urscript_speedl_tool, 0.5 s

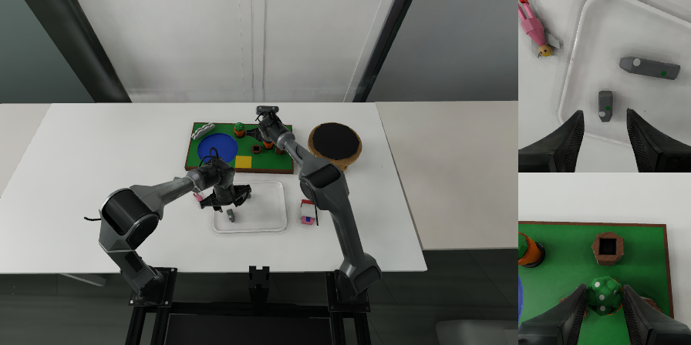R 38 818 659, 1 86 51, 100 1 -3, 37. L -102 834 376, 0 100 0, 93 0 37, 45. Camera 907, 0 86 52, 100 0 0

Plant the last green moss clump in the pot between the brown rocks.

speedl(in_tool([0.000, 0.002, 0.001, 0.00, 0.00, 0.00]), a=5) # right
rq_move(198) # right
speedl(in_tool([0.000, 0.000, 0.000, 0.00, 0.00, 0.00]), a=5) # left
rq_move(142) # left
